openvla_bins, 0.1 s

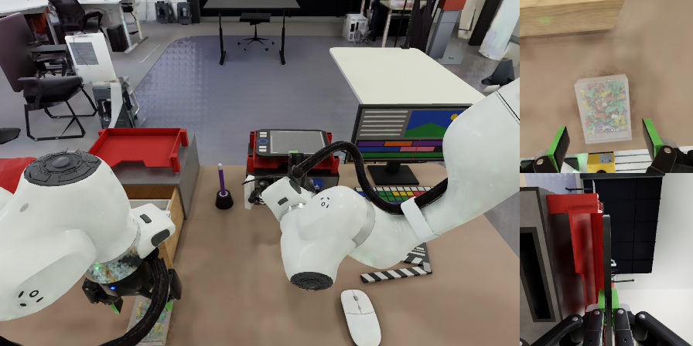R 83 -40 756, 0 -63 77, 0 -77 -63, 9. L -210 243 557, -1 73 68, 100 -2 3, 85. Camera 598, 0 -78 -62

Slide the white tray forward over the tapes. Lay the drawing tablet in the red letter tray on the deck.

128 130 129 128 128 128 0 128 128 128 128 128 128 249
